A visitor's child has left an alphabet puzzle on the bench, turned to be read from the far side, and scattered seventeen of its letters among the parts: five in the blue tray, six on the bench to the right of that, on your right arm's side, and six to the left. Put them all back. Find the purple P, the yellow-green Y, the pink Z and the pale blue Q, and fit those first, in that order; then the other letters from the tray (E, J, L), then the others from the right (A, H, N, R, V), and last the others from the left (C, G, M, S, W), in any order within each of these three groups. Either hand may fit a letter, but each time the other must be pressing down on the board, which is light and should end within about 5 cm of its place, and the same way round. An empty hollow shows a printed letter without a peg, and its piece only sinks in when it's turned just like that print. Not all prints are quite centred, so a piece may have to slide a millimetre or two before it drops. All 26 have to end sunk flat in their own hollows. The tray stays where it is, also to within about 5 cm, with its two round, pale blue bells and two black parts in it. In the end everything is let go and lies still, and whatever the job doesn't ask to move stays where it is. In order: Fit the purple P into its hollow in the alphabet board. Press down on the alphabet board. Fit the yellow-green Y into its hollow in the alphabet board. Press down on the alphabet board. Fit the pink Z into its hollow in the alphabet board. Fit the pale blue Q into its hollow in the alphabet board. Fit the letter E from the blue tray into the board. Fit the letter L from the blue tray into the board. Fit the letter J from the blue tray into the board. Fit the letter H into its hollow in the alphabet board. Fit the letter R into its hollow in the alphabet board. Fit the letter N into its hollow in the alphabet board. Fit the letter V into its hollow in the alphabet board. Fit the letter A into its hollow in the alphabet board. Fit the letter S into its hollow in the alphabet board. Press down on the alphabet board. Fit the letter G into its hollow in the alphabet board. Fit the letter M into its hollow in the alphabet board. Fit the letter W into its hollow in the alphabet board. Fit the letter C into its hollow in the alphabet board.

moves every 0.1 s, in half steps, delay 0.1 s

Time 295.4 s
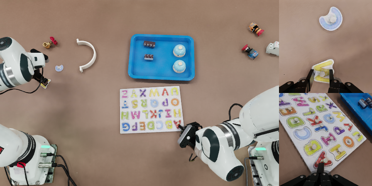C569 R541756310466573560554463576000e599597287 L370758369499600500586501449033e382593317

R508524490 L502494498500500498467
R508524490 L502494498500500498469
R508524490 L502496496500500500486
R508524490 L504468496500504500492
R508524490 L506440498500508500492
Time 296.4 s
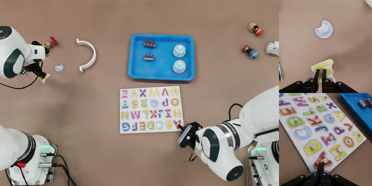C569 R541756310466573560554463576000e599597287 L379742373500600501578500437009e371588301

R508524490 L610472496500518498492
R508524490 L608488496500518502492
R508524490 L604494498498518504492
R508524490 L606496496498516504492
R508524490 L604498496498516504492
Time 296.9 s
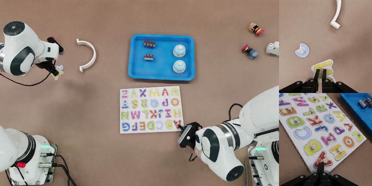C569 R541756310466573560554463576000e599597287 L396739372502600502569500427009e370587296

R508524490 L602502496498514504492
R508524490 L602506492498514504492
R508524490 L602510488498514506492
R508524490 L602512486496514506492
R508524490 L602512482496514506492
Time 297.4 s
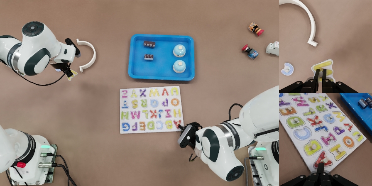C569 R541756310466573560554463576000e599597287 L414737370502600502559500419009e375587297

R508524490 L602512480498514506492
R508524490 L600510478498516506492
R508524490 L600510472498514504492
R508524490 L601510468498514504492
R508524490 L599510466498514504492
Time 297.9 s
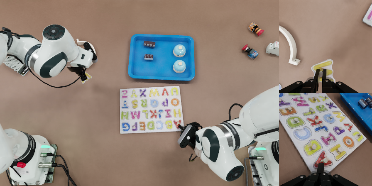C569 R541756310466573560554463576000e599597287 L431737365502600502548501412009e382588299

R508524490 L601512466498514506492
R508524490 L604512470498516506492
R508524490 L602512472498514506492
R508524490 L604514478498514504492
R508524490 L606514482498514504492
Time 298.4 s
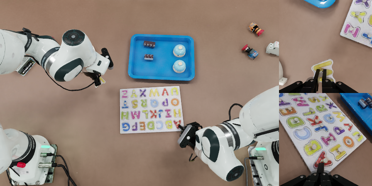C569 R541756310466573560554463576000e599597287 L448737360502600502537501407009e389589300

R508524490 L606514486498516504492
R508524490 L608514486498518506492
R508524490 L610516486496518506492
R508524490 L608516486496518506492
R508524490 L610518486498520504492
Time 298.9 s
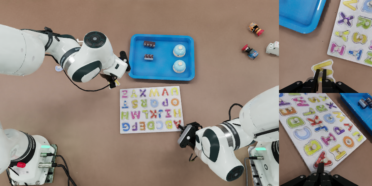C569 R541756310466573560554463576000e599597287 L466737358502600502527501404009e398591302

R508524490 L610518486498520504492
R508524490 L608518484498520504492
R508524490 L610518484498520504492
R508524490 L610516484498522504492
R508524490 L610518482498520504492
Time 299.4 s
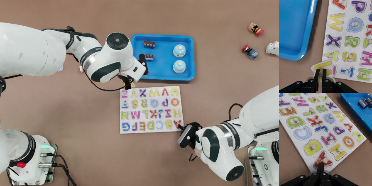C569 R541756310466573560554463576000e599597287 L484737356502600502514502401009e407596304

R508524490 L610522482496520504492
R508524490 L610526482496520504492
R508524490 L610528482498520504492
R508524490 L596548484498520504492
R508524490 L580560485498518504492
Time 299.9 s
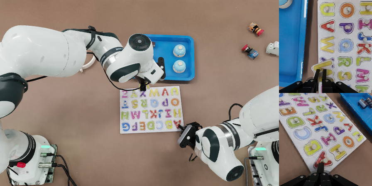C569 R541756310466573560554463576000e599597287 L502738355503600501502501400009e417601307

R508524490 L562568487498514506492
R508524490 L544560489498510506492
R508524490 L532554491500508504492
R508524490 L524548490500508504492
R508524490 L518542490500508502492
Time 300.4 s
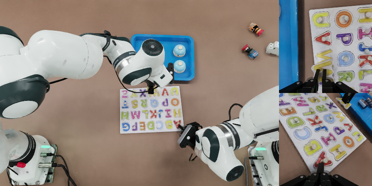C569 R541756310466573560554463576000e599597287 L508746354501600500496500400009e424608309

R508524490 L518538490502506502492
R508524490 L518534490
R508524490 L516534492
R508524490 L516534492
R508524490 L516536492
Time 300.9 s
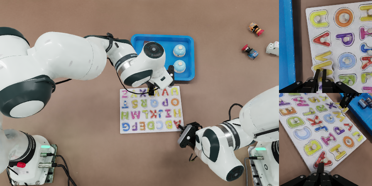C569 R541756310466573560554463576000e599597287 L508750354500600500494500400009e426610310

R508524490 L516532492
R508524490 L516528492
R508524490 L514522490
R508524490 L514518490
R508524490 L514518490
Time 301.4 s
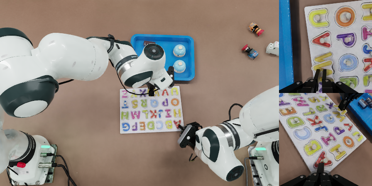C569 R541756310466573560554463576000e599597287 L508752354500600500494500400009e427611311

R508524490 L514516490
R508524490 L512516492
R508524490 L508512496
R508524490 L504508502
R508524490 L500502506
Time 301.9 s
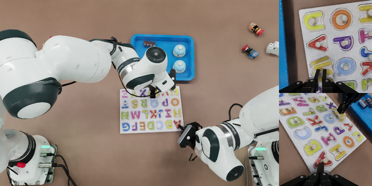C569 R541756310466573560554463576000e599597287 L510754352500600500492500400009e429612310

R508524490 L496498506
R508524490 L496496506
R508524490 L496496502
R508524490 L496496500
R508524490 L498496498
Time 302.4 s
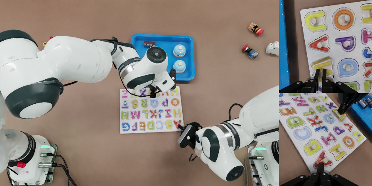C569 R541756310466573560554463576000e599597287 L510754353500600501492501400009e429613310

R508524490 L498496496
R508524490 L498496498
R508524490 L498496498
R508524490 L496496498
R508524490 L496496500
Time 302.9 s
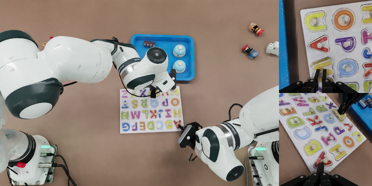C569 R541756310466573560554463576000e599597287 L510754353500600501493501400009e429613310

R508524490 L496500500
R508524490 L496502502498498500492
R508524490 L498504500
R508524490 L498506500
R508524490 L500508500
R508524490 L502510500
R508524490 L502514500
R508524490 L504516502
R508524490 L504518502
R508524490 L506520502
R508524490 L506520504
R508524490 L508520504
R508524490 L510520506
R508524490 L512518506
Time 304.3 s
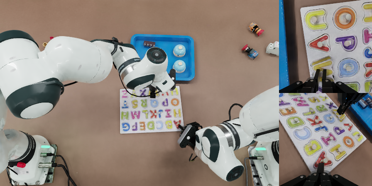C569 R541756310466573560554463576000e599597287 L510755353499600501493501400009e430613311

R508524490 L514518506
R508524490 L514518506
R508524490 L512518506
R508524490 L510516504
R508524490 L510516504
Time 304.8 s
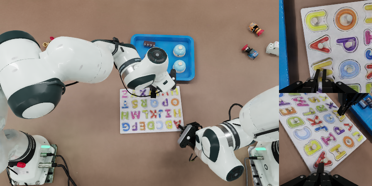C569 R541756310466573560554463576000e599597287 L511756353500600501493501400009e430614311

R508524490 L510514504
R508524490 L508514504
R508524490 L506514502
R508524490 L504510502
R508524490 L504508500
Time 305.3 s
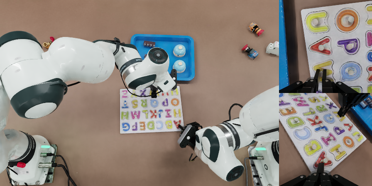C569 R541756310466573560554463576000e599597287 L511757354500600501493501400009e431615311

R508526490 L504508500
R508524490 L504508500
R508524490 L502508500
R508524490 L502508500
R508524490 L504508500
R508526490 L502508500
R508526490 L504508500
R508524490 L504508500
R508524490 L504508500
R508524490 L502502500
R508524490 L500494500
R508524490 L500492500498498498528
R508524490 L500490500498498498528
R508524490 L500480500498498498528
R508526490 L500470496498500498515
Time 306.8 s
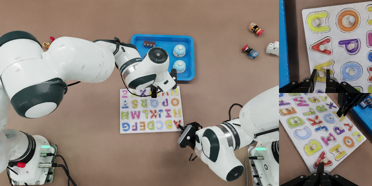C569 R541756310466573560554463576000e599597287 L511757355500600501494501400035e431615311

R508526490 L500450494
R508524490 L498432490
R508524490 L484414490
R508524490 L470402491498504502500
R508524490 L440408497498506502500
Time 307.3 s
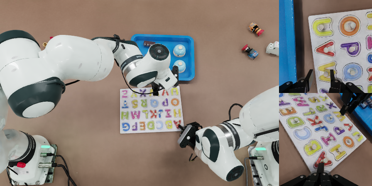C569 R541756310466573560554463576000e599597287 L514750356501600502494502400037e428612311

R508524490 L414420501498510502500
R508524490 L388440506498514502500
R508524490 L372454506498516502500
R508524490 L370462506498518502500
R508524490 L374468506500518500500
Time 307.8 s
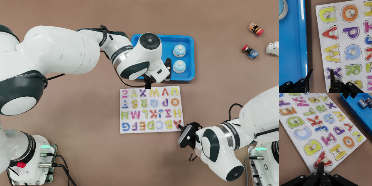C569 R541756310466573560554463576000e599597287 L501743361500600500491500400037e420605311

R508524490 L378470504500518500500
R508524490 L378472504500518498500
R508524490 L380474504500518498500
R508524490 L380474504500518498500
R508524490 L380474504500518498500
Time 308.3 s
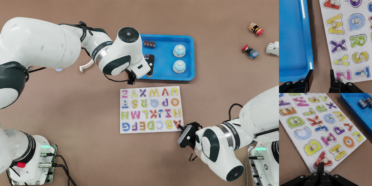C569 R541756310466573560554463576000e599597287 L481742366499600500483500401037e411599311

R508524490 L382474502502518498500
R508524490 L382474502502518498500
R508524490 L384474500500518498500
R508524490 L384474500500518498500
R508524490 L384474502500518498500
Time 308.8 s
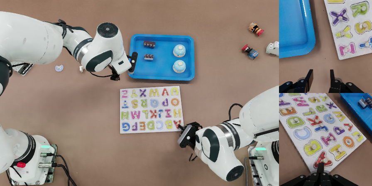C569 R541756310466573560554463576000e599597287 L465742371499600500477500403037e404596310

R508524490 L386476500502518498500
R508524490 L386476500502518498500
R508524490 L388476500502518498500
R508524490 L390476500500518498500
R508524490 L394476506500518498500
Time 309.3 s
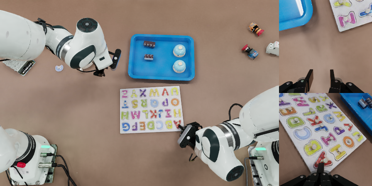C569 R541756310466573560554463576000e599597287 L446742377499600500470499405037e396593310

R508524490 L396478512502518498500
R508524490 L398478514502518496500
R508524490 L400480514502518496500
R508524490 L400480510500518496500
R508524490 L402480506500518496500
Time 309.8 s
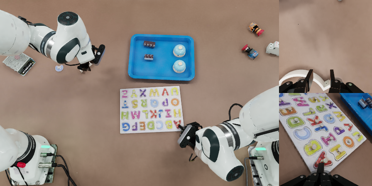C569 R541756310466573560554463576000e599597287 L430741384498600500463500407037e392592311

R508524490 L402480502500516496500
R508524490 L404480498500516496500
R508524490 L404480494500516496500
R508524490 L406480492500516494500
R508524490 L406484488500516494500
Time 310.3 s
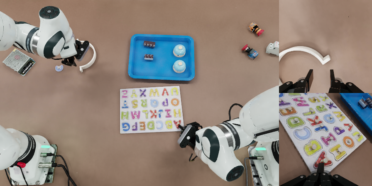C569 R541756310466573560554463576000e599597287 L412741390497600500457499410037e387592312

R508524490 L408486486502516494500
R508524490 L410494480502516494500
R508524490 L412500477500516494500
R508524490 L442498473500514494500
R508524490 L452508473500512494500
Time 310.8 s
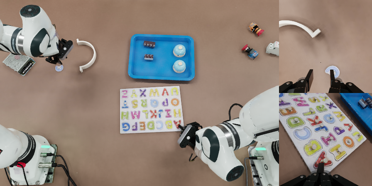C569 R541756310466573560554463576000e599597287 L394743392497600500450499413037e384592313

R508524490 L464516473500510494500
R508524490 L466524473500510494500
R508524490 L474520474500508494500
R508524490 L480524476500506496500
R508524490 L488524478500506496500
